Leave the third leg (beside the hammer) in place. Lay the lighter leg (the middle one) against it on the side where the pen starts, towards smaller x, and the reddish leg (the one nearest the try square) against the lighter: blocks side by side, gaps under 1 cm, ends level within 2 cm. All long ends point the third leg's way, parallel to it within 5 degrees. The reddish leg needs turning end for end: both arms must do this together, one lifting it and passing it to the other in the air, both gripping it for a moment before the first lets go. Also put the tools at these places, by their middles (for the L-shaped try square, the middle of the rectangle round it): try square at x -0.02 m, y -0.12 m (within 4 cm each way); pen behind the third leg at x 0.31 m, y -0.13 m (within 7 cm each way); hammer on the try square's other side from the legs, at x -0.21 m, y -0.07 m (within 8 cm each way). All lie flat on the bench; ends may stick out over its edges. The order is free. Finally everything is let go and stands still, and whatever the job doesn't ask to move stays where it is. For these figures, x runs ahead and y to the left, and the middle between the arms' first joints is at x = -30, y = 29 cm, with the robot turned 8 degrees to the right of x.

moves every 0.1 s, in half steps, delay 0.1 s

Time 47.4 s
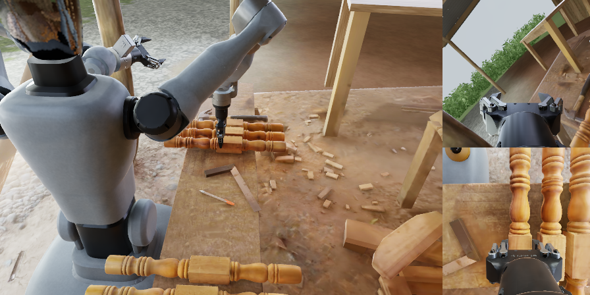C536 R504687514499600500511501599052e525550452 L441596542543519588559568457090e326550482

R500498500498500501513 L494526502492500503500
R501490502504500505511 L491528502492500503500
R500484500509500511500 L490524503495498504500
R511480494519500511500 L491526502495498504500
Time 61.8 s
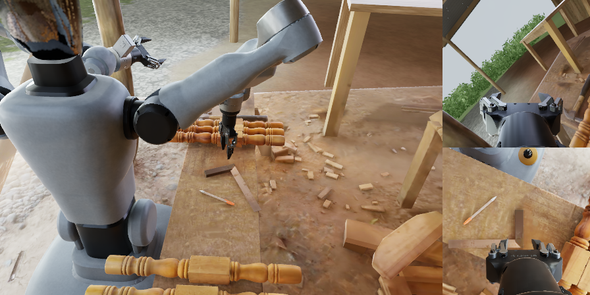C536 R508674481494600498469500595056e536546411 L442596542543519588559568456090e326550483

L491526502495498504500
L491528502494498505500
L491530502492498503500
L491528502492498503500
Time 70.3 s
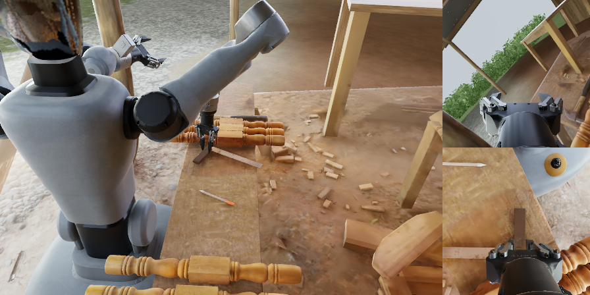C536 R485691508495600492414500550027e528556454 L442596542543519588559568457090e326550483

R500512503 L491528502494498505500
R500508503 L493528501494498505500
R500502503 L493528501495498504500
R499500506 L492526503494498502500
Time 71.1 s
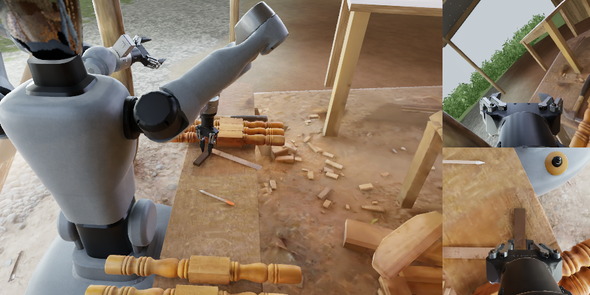C536 R485693508495600492414500550027e528557455 L442596542543519588559568456090e325550482

R500498503 L491528502494498505500
R500498503 L491528502494498505500
R500498503 L493528501494498505500
L493528501495498504500
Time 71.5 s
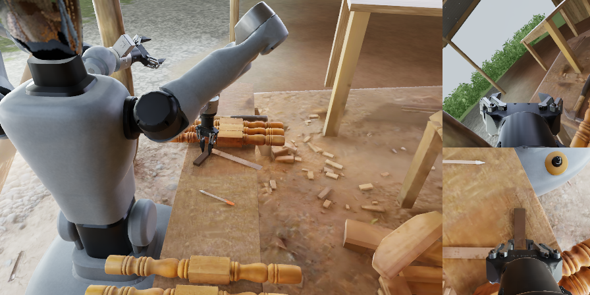C536 R485693508495600492414500550027e528557455 L442596542543519588559568456090e326550482

L491526502495498504500
L491528502492498503500
L491530502492498503500
L494528502494500505500
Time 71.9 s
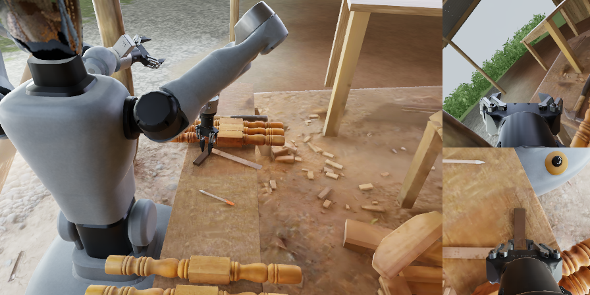C536 R485693508496600492414500550027e527557455 L442596542543519588559568457090e326550483

L494526502495500504500
L490526503495498504500
L488528504492496503500
L490528503492498503500
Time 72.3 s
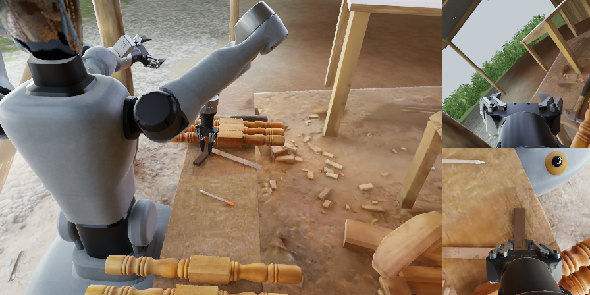C536 R485693508496600492413500550027e527557455 L442596542543519588559568456090e326550483

L491524502495498504500
L490526503495498504500
L491528502494498505500
L493528501492498503500
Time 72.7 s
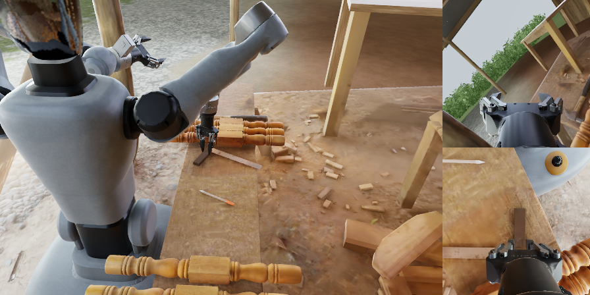C536 R485693508496600492413500550027e527557455 L441596542543519588559568457090e326550483

L493528501492498503500
L494526502495500504500
L492526503495500504500
L490530503492498503500
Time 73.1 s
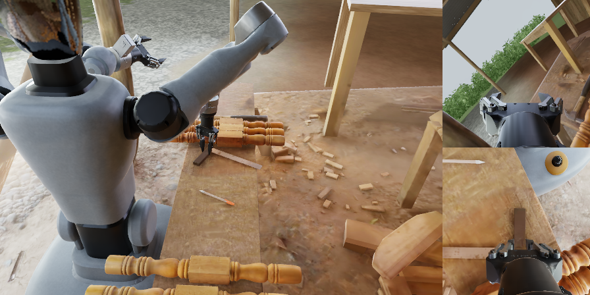C536 R485693508496600492413500550027e527557455 L442596542543518588559568457090e326550483

L490530503492498503500
L491528502494498505500
L491526502494498505500
L491526502495498504500
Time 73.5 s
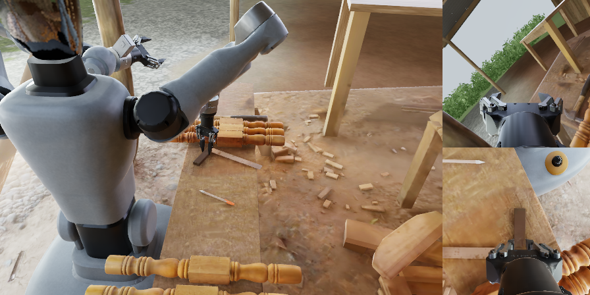C536 R485693508496600492413500550027e527557455 L442596542543519588559568456090e325550482

L491526502494498502500
L493528501492498503500
L493530501492498503500
R500500500500498500520 L494526502495498504500
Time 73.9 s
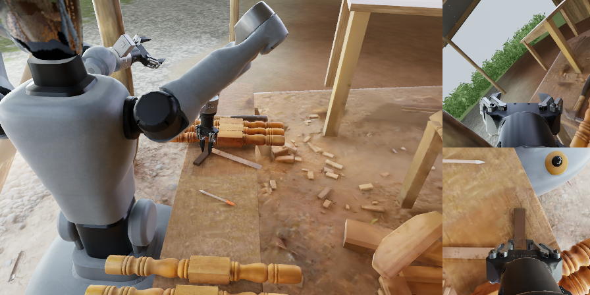C536 R485693508496600492413500550027e527557455 L441596542543519588559568456090e326550482

R500500500500498500520 L492526503495498504500
R498500501498500501517 L491528502494500505500
R500500500498500501505 L491528502492498503500
L490528503495498504500
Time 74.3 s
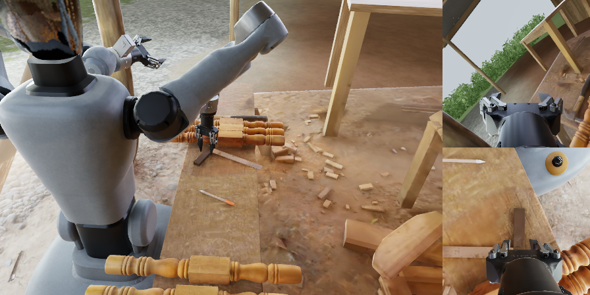C536 R485693509496600492413500549045e527557455 L441596542543519588559568456090e326550483

L494526502495498504500
L491530502492498503500
L491528502492498503500
L491526502492498503500
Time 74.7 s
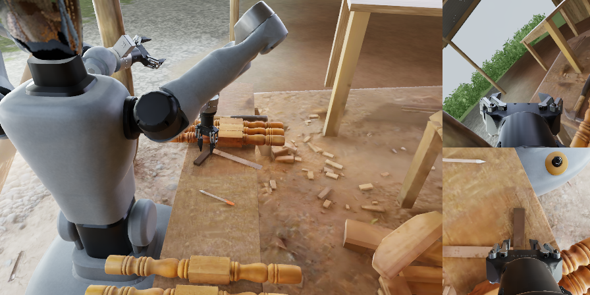C536 R485693509495600492413500549045e527557455 L442596542543519588559568457090e326550483

L491526502494498505500
L492526503495498504500
L492526503495498504500
L491528502494500502500
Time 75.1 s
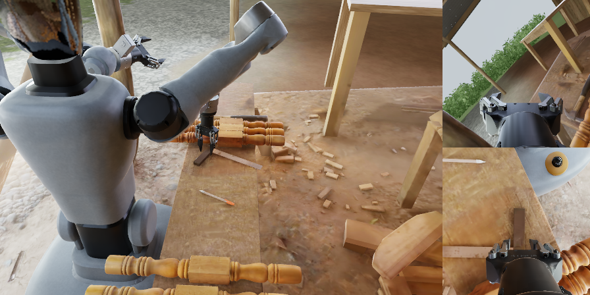C536 R485693508495600492413500549045e527557455 L442596542543519588559568457090e326550483

L490528503492498503500
L490530503494498505500
L494526502494498505500
L491528502494498505500
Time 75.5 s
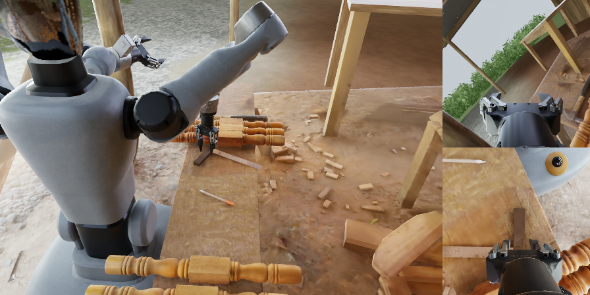C536 R485693508495600492413500549045e527557455 L442596542543519588559568456090e326550483

L492524503495498504500
L492524503495498504500
L491526502495498504500
L490526503495498504500
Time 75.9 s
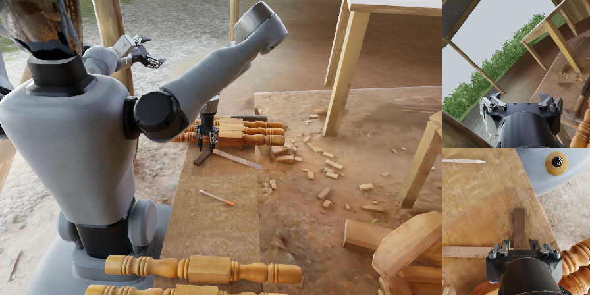C536 R485693508495600492413500549045e527557455 L442596542543519588559568457090e326550483

L491528502492498503500
L491530502492498503500
L491528502495500504500
L492526503495500504500
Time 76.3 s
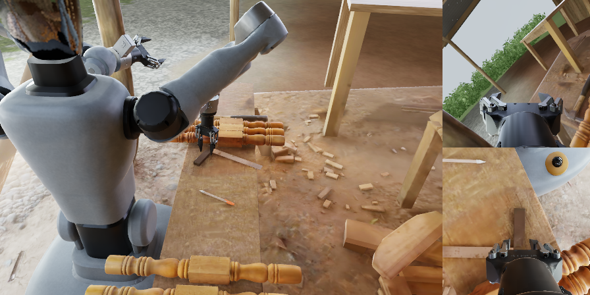C536 R485693508495600492413500549045e527557455 L442595542543518588559568457090e326550483

L491530502492498503500
L491530502492498503500
L491528502492498503500
L491526502492498503500
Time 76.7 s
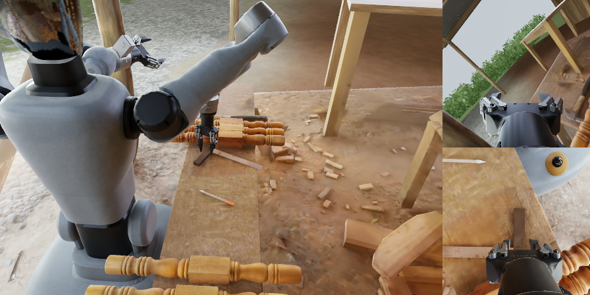C536 R485693508495600492413500549045e527557455 L442596542543519588559568456090e326550482

L493526501495498504500
L492526503495498504500
L492528503494498505500
L491530502492498503500
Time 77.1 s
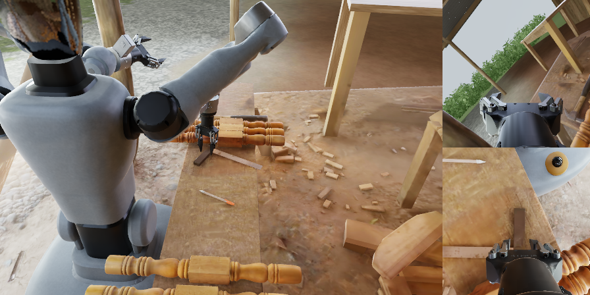C536 R485693508495600492413500549045e527557455 L442596542543519588559568457090e326550483

L491528502492498503500
L491528502494498505500
L491526502495500504500
L492526503495500504500
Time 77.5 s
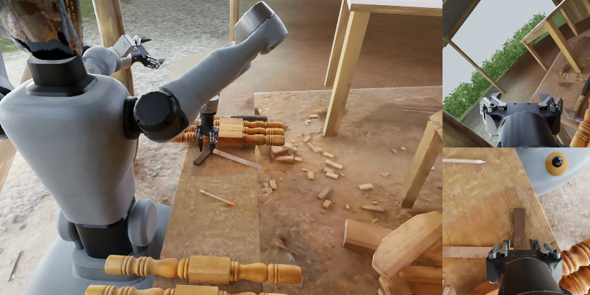C536 R485693508495600492413500549045e527557455 L442596542543519588559568457090e326550483

L491530502492498503500
L491528502492498503500
L493526501494498505500
L493526501495498504500
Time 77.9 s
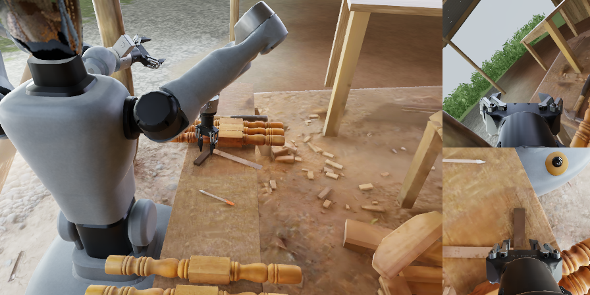C536 R485693508495600492413500549045e527557455 L442596542543519588559568456090e326550482

L492526503495498504500
L492528503492498503500
L491528502492498503500
L491526502495498504500
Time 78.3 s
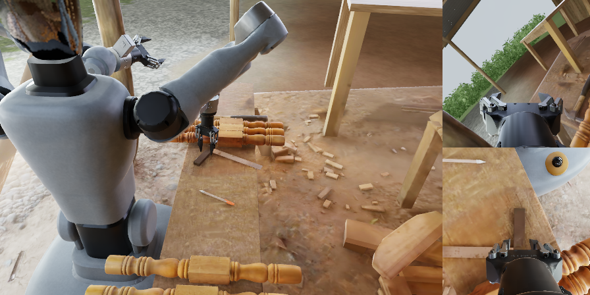C536 R485693508495600492413500549045e527557455 L442596542543519588559568456090e326550482

L491526502495498504500
L493528501492500503500
L493530501492500503500
L491528502495498504500
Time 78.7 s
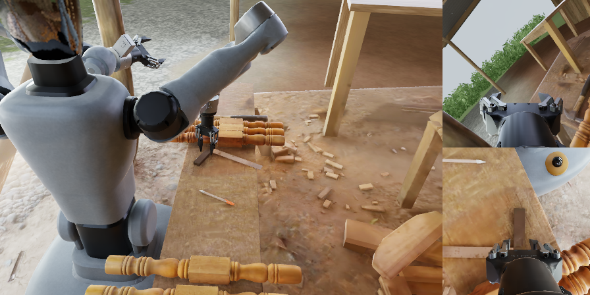C536 R485693508495600492413500549045e527557455 L442596542543519588559568456090e326550482

L491528502495498504500
L493530501494498505500
L493530501492498503500
L491528502492498503500
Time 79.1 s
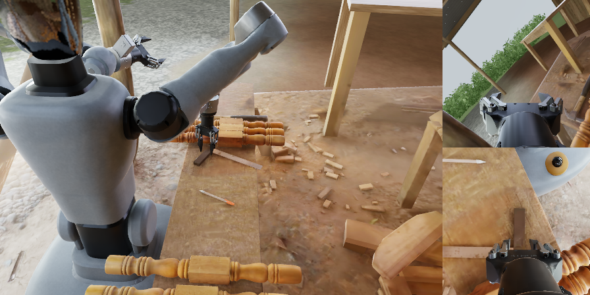C536 R485693508495600492413500549045e527557455 L442596542543519588559568457090e326550483

L491526502494498505500
L491526502494498505500
L492526503495498504500
L492526503494500502500
